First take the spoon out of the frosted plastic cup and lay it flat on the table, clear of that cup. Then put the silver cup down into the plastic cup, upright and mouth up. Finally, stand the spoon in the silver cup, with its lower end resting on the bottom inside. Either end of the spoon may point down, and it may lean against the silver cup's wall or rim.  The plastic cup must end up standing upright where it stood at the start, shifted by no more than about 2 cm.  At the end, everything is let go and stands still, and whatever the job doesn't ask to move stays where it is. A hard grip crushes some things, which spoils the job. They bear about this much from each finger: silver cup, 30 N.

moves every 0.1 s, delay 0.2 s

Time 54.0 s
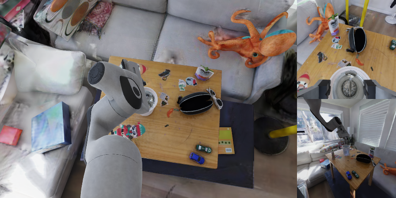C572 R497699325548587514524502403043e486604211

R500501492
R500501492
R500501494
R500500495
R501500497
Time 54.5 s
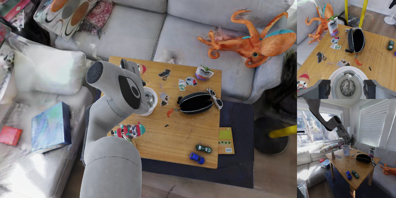C572 R497699324549586512523500403043e486604211

R502499498
R502499498
R501498498
R500498499
R500498499
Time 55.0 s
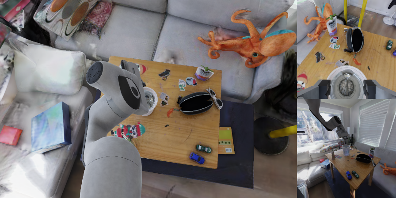C572 R497700323549587511523499403043e487604211

hold
hold
hold
hold
hold
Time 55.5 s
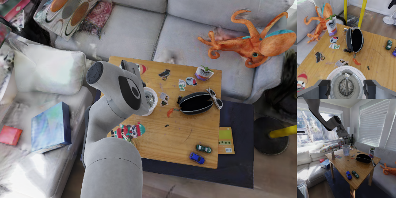C572 R497699323549587511523499403043e487603210

hold
hold
hold
hold
hold
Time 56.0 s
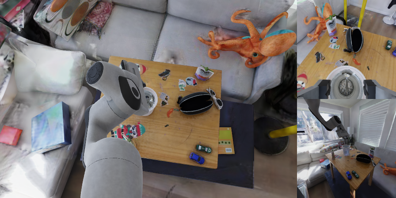C572 R497699323549587511523499403043e487603210

hold
hold
hold
hold
hold
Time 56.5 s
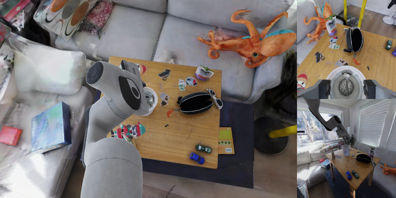C572 R497699323549587511523500403043e487603210

done
